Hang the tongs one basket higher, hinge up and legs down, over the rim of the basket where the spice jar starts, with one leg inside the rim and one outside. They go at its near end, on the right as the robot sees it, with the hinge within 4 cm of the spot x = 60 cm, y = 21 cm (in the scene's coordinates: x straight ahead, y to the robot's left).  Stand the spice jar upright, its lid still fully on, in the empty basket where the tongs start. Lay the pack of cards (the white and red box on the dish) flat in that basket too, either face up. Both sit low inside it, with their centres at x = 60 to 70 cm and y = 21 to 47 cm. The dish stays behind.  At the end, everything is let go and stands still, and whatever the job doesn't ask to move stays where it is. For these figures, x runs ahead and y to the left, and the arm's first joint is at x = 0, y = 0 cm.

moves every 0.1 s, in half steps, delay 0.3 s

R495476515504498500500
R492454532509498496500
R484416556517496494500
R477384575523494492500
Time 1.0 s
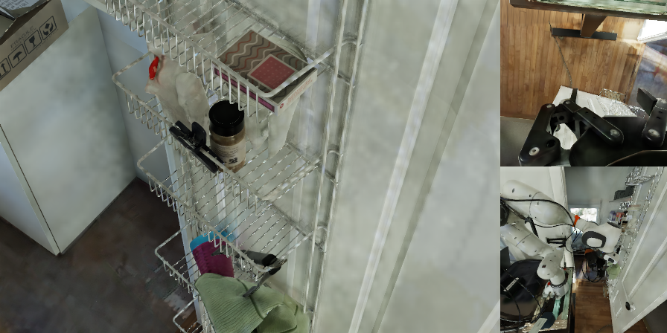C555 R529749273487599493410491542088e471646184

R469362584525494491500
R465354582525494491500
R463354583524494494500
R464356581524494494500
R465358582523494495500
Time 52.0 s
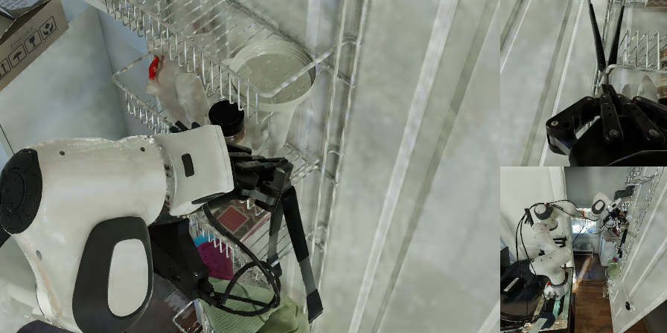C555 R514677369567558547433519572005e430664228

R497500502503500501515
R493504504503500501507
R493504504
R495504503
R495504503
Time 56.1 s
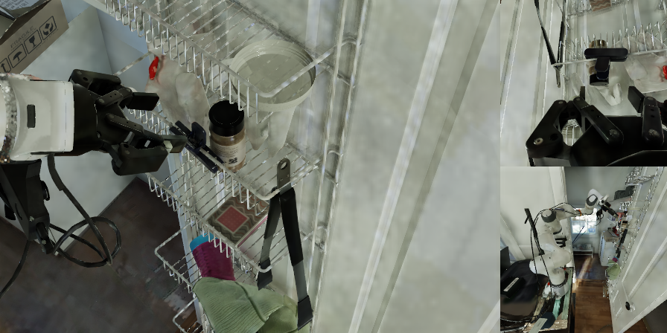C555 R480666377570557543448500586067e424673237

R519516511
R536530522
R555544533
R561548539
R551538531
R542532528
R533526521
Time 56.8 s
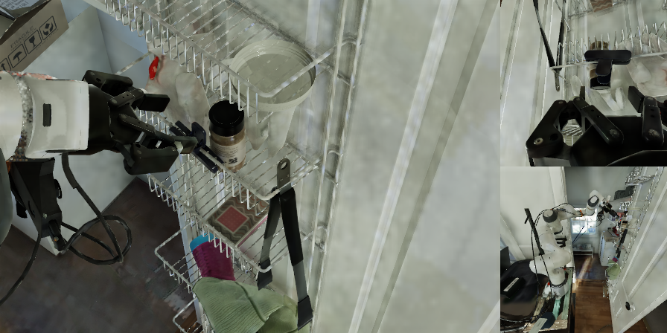C555 R485671380570558541450500586067e425674240

R527524520
R525520517
R521518515
R519516514
R518516512
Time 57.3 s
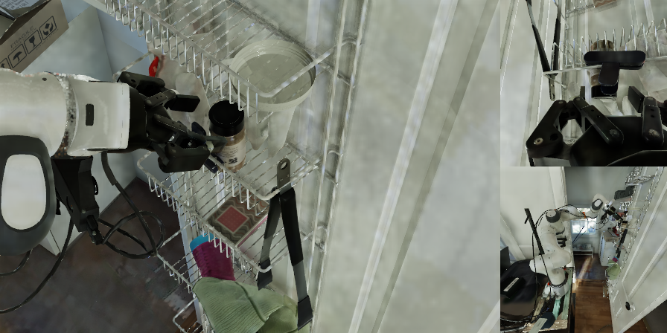C555 R492676384571558541450500587067e427674244

R518516512
R514512510
R514512510
R514510510
R511510510
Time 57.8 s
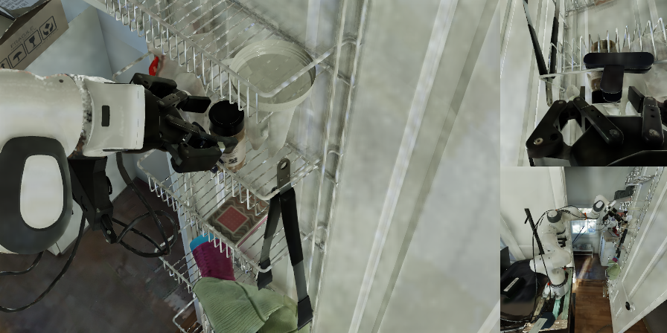C555 R495678386571558541451500587067e427675245

R507508507
R504506507
R503504505
R503502505
R503502505
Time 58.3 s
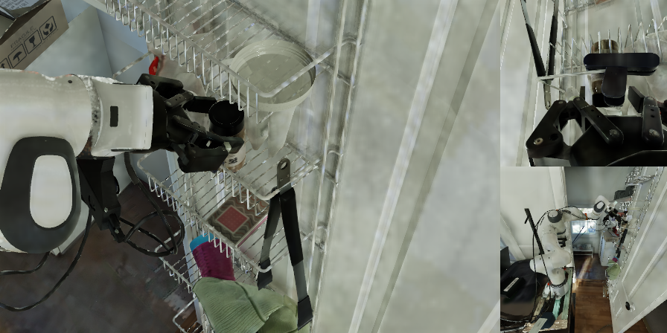C555 R496679386571558541451500587067e427675246

R504504502499496498460
R500504500500498500460
R499502498500498500460
R496502498500498500460
R496500498500500500460
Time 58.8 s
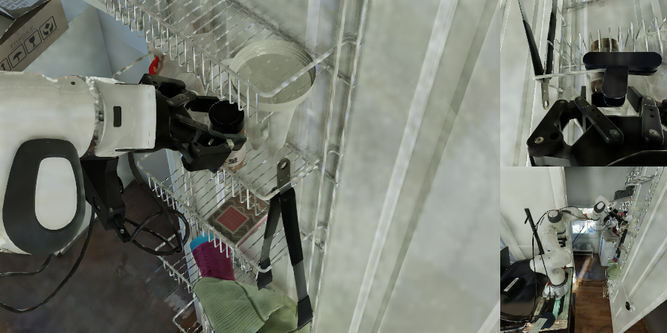C555 R497680387571557542449500586055e427675246

R495500496498500501460
R498502497498500501460
R498500497
R498502497
R498502497
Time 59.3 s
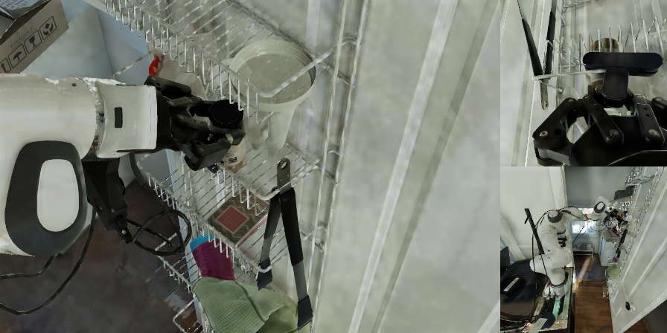C555 R497680387570557543448500585046e427675245

R498502497
R498502497
R498502497
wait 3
R500480496502498496490
R500460496506494494490
R500438496508490490490
R501420494510486486490
R503416491512486482490
R507422486514486481490
R511436476516488480490
R515448469515490479490
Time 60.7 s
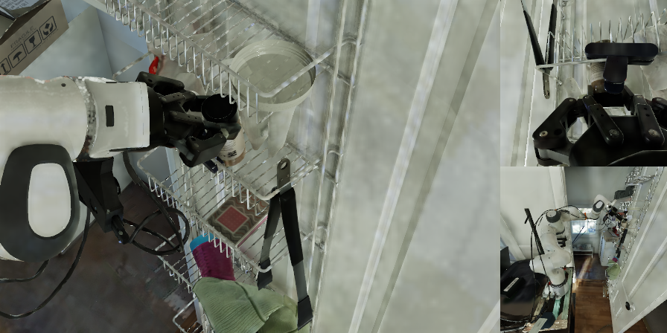C555 R495672386570553547444500583046e426674242

R517452463516492477490
R517452460517494475490
R515452457517496475490
R508452454517498475490
R496456453514500477490
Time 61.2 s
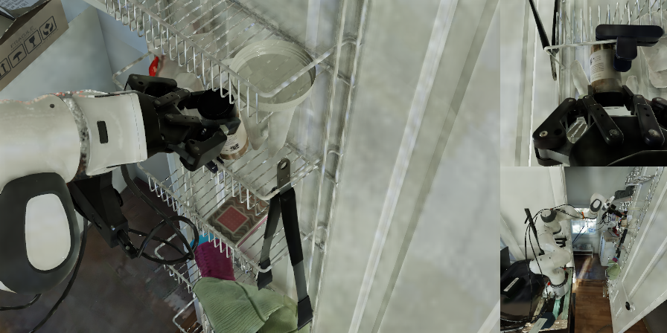C555 R496666381569546555438499579046e423673234

R483460452511500481490
R474464453508502483490
R470468450507502486490
R461474444506502487490
R453482435505504490490
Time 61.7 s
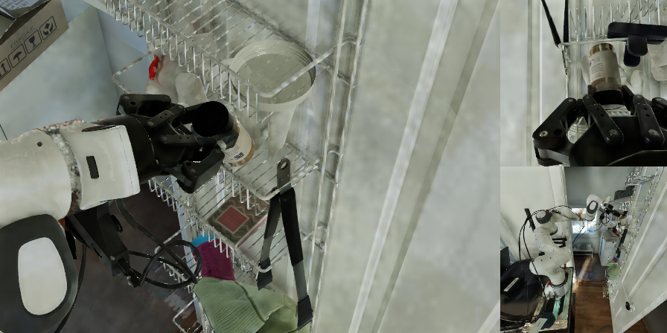C555 R493664373570540559436499577046e419676225

R443500442503502491490
R440514451506500491490
R459508467508502490490
R472522490511500491490
R478534510512498492490
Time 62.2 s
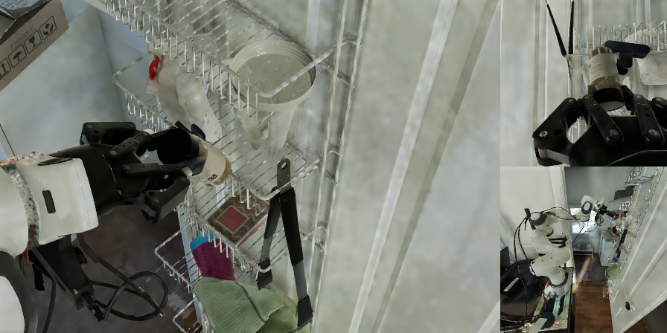C555 R483667366569541560434501575046e416679217

R477548527512496492490
R484530527515496493490
R482530528515494493490
R480532532516492492490
R473542536515490493490
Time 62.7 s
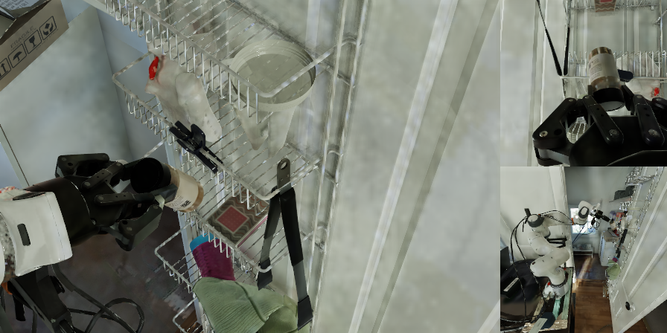C555 R476679365567542562431503573046e414682212

R481528529515494493490
R479530530516494495490
R479532533517492494490
R476542540517490494490
R484528534515492493490
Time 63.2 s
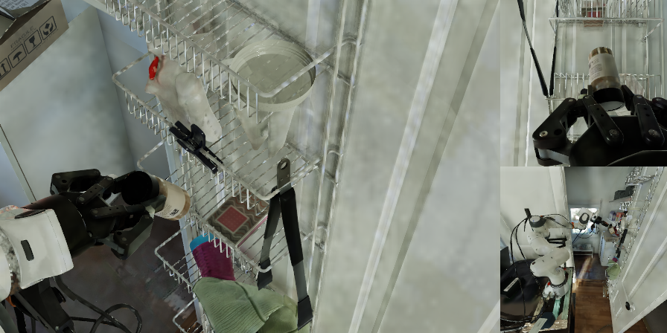C555 R471691370564541565427503569046e413685212

R489530538515494493490
R489532545516492495490
R488532548516492495490
R510524563516494495490
R533512576516496495490
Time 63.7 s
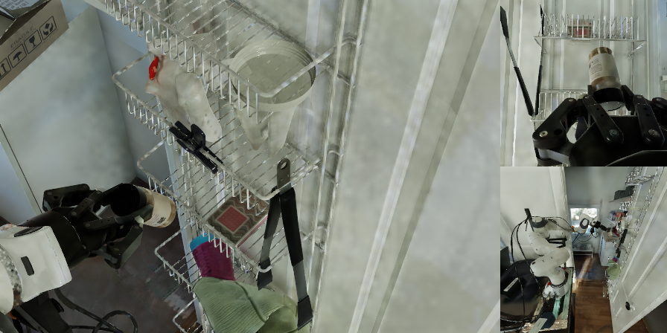C555 R465704374559540570423502564046e412687214

R549494583514500496490
R554484587512500497490
R547476587513500499490
R540474584512498500490
R536476581510496501490
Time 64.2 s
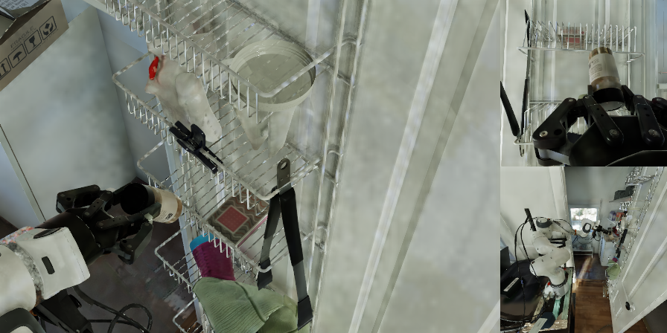C555 R469712382559538572422503562046e411689222

R535480580508496502490
R532492575502494506490
R529502570497494509490
R523512564493494512490
R520516561490494514490
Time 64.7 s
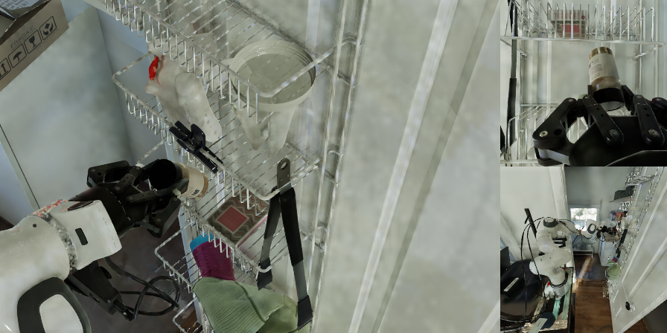C555 R478713392560537571423502564046e415688234

R518524553486494516490
R515528545483496518490
R510514537488496515490
R506512534488496515490
R506510532490496514490
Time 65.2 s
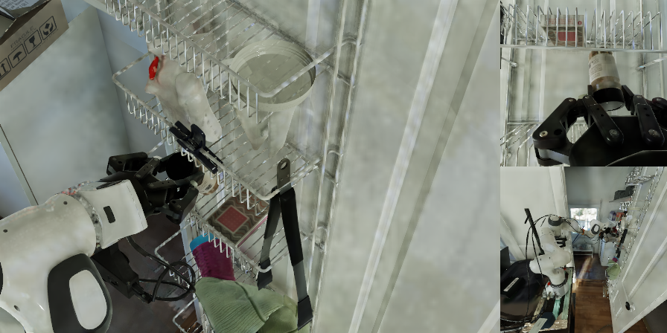C555 R481720398556547568422502563046e419684241

R508512531490496511490
R510506530494496509490
R511502528495498508490
R510500527495498508490
R510502527496498505490
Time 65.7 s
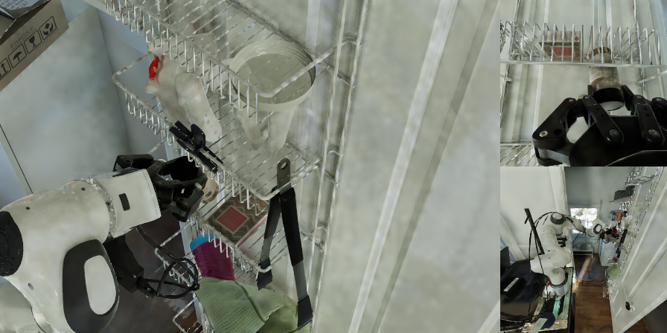C555 R481726400552557564422501562046e424679245

R511496524
R511500524
R510506522
R509506521
R509506521
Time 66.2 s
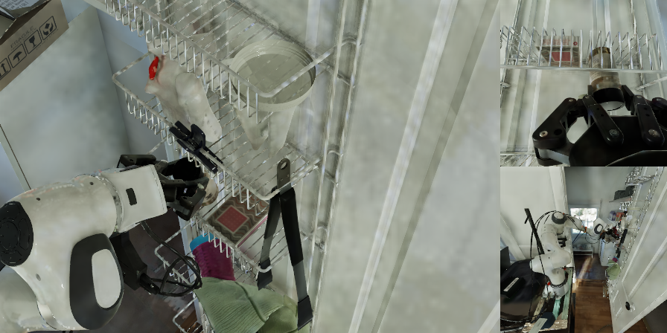C555 R481727400550559563421501562046e426678247

R509506521
R509506521
R509506521
R509506518
R506506513
R500506507
R497506502
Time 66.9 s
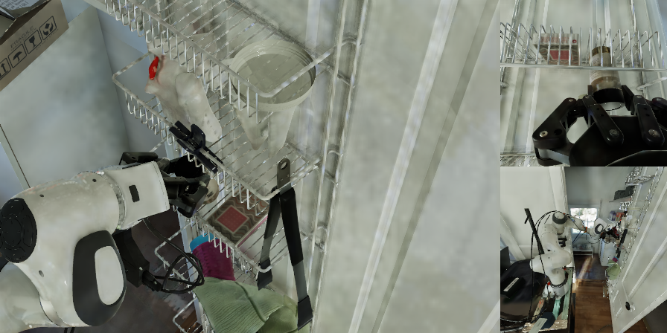C555 R482727402550559563421501562046e427677248

R494506499
R494504499
R494504499
R494504499
R494504499
R494506499
R496506498
R496506498
R498506497
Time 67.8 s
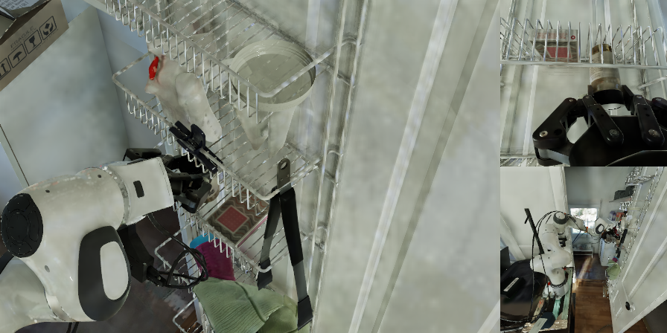C555 R483727403550559564421501561046e427678249

R500506496
R501504494
R501504494
R498504494494506506490
R495502492488512510490
R492502488484516515490
R490500488480520518490
R490502485480520518490
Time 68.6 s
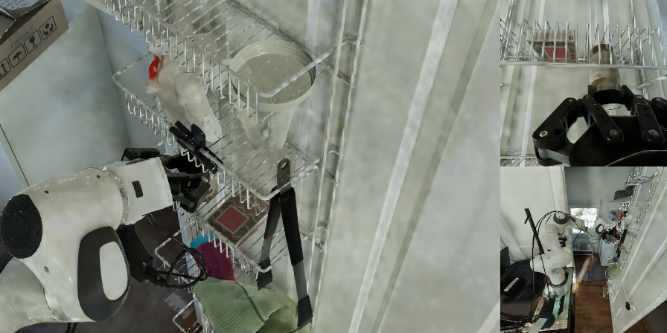C555 R482727404549560563421500561046e428677250

R492502484482520516490
R497506488488516510490
R498512489492512505490
R502510492495510503490
R502510492497508502490
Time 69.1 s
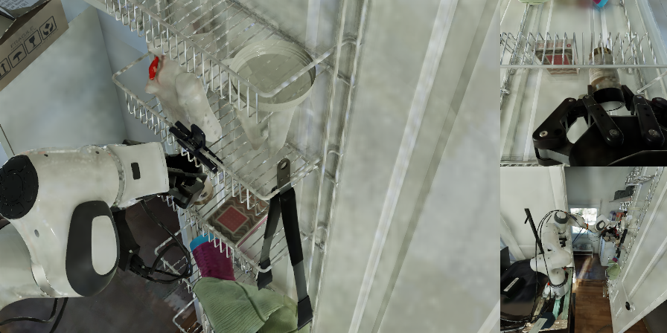C555 R480727402548570553426499568046e430676251

R502510492496508500490
R502510492496508500490
R502510492496508500490
R502510492496508500490
R502510492496508500490
R502510492496508500490
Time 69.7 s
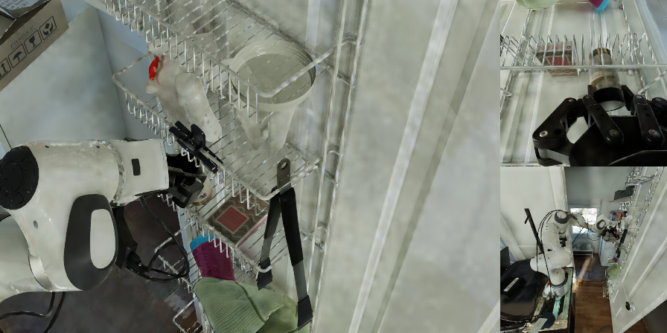C555 R480727402548571552427499568046e431675252

R502510492496508500490
R502510492496508500490
R502510492496508500490
R502510492496506500490
R502510492497506499490
R504510495499506498490
R508512497502506496490
R511512502505506492490
R513512506508506490490
R517512508510506489490
R521514510512506485490
R524514511512508485490
R526514511514508484490
R524514508510508486490
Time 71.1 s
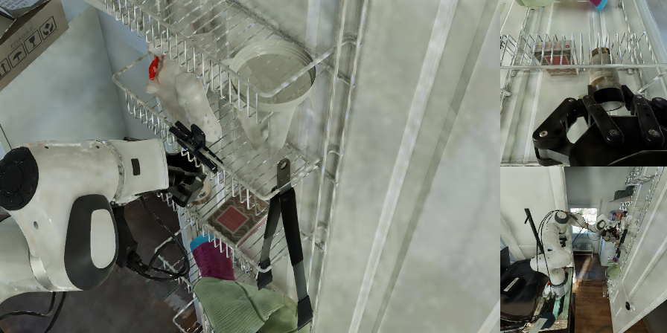C555 R480727403548570553427499568046e430676252

R519514504508508487490
R516512502505508490490
R513512499505508492490
R512512497505508492490
R512512497505508492490
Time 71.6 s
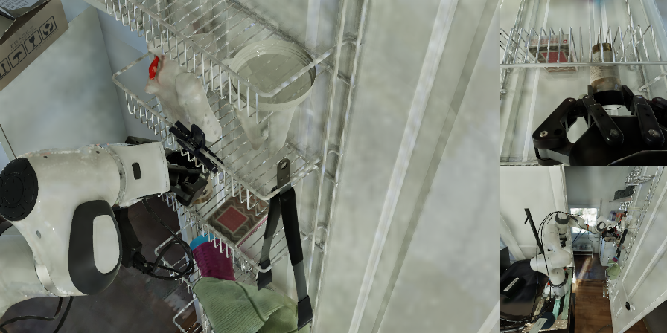C555 R482728405551566556427499568046e429678253

R512512497505508492490
R512512497505508492490
R512512497505508492490
R512512497503508493490
R512512497503508493490
R512512497503508493490
R512512497503508493490
R508508497503506493490
R501502497501506494490
R501502497501506494525
R501502497501506494525
R501502497501506494525
R508494497503508493518
R516480499503508493509
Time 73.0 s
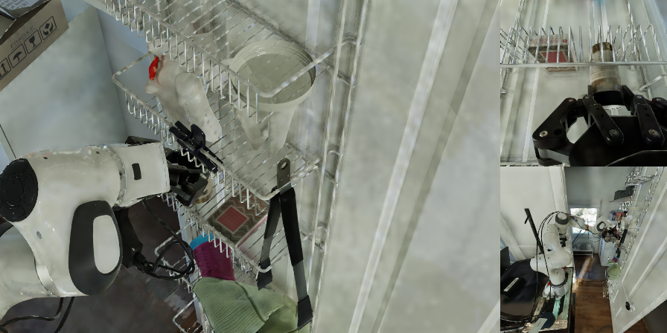C555 R481729405551566556427499568053e429679253

R517476501503506493500
R513476501503504493500
R506484501
R503492501
hold
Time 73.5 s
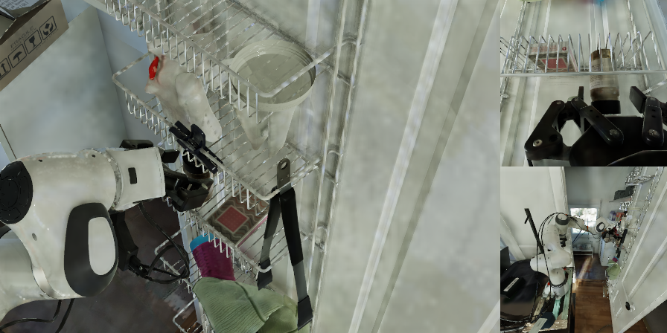C555 R482729405553565555429499570071e428681253

hold
hold
hold
R490486488
R476472475
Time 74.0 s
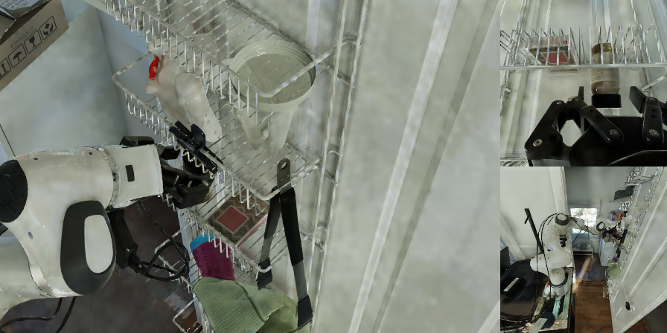C555 R482728405555564555429500571071e427682252

R458454458
R447442444
R442440433
R443442427
R454452432
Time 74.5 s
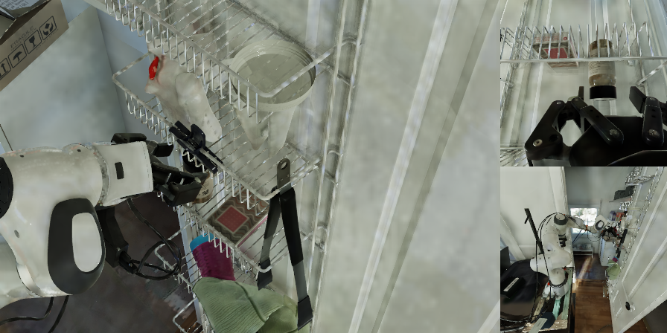C555 R477721402555563555429500571071e425681248

R462462439
R482482457496498505500
R497500473496498505500
R509512485496498505500
R512516490496500505500
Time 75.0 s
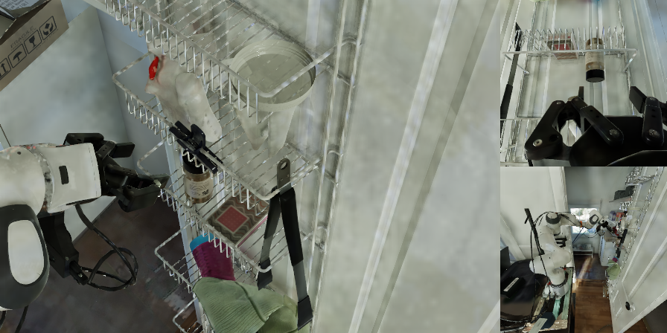C555 R466709391556562555429500571071e421678238

R509516492496498505500
R507514493496498505500
R503512493496498505500
R498508497498496504500
R492508498498496504500
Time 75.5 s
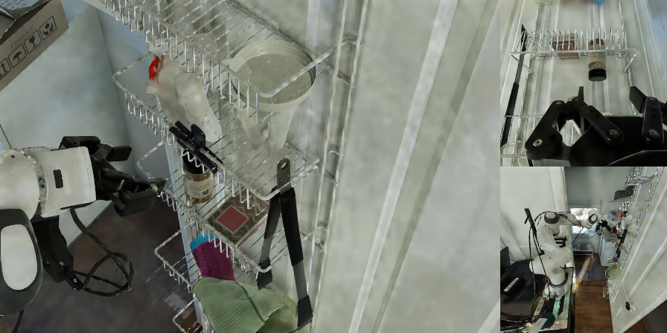C555 R468709390556562554430501571071e421677236

R491506501
R495502503
R500500504
R502498503
R502498503
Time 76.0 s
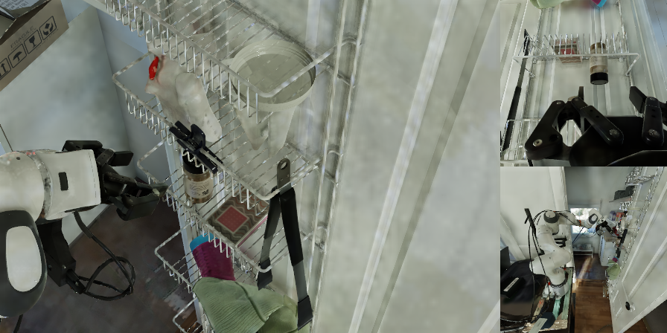C555 R467710389554565554429500571071e422676235

hold
hold
hold
hold
hold
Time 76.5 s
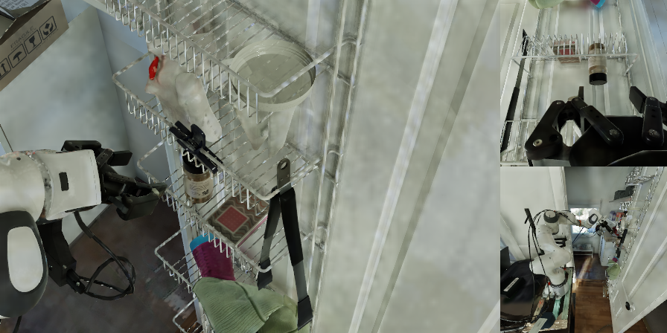C555 R467710390554564554429500570071e422675235

hold
hold
hold
hold
hold
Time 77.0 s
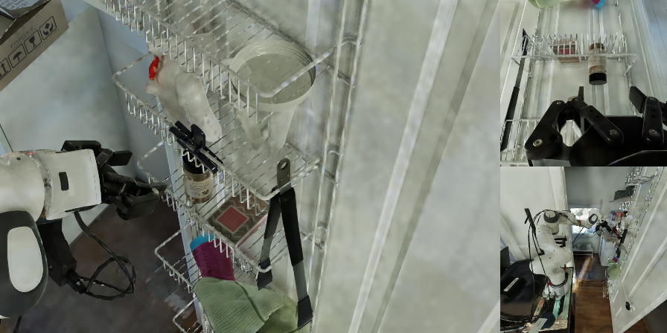C555 R467710390554564554429500570071e422675235

hold
hold
hold
hold
hold
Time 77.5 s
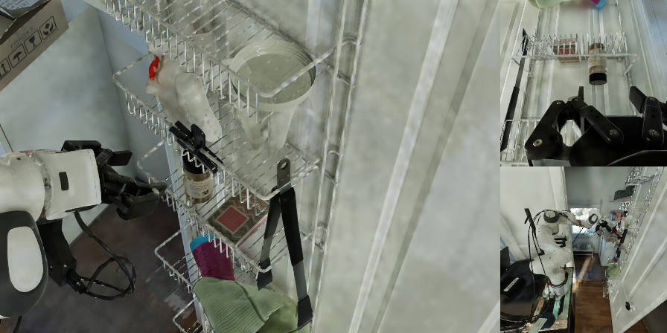C555 R467710390554564554429500570071e422675235

hold
hold
hold
hold
hold
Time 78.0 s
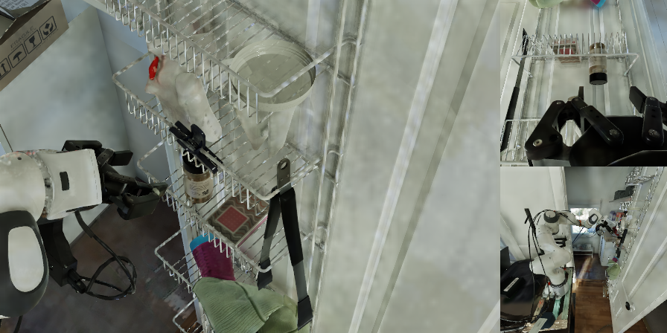C555 R467710390554564554429500570071e422675235

done
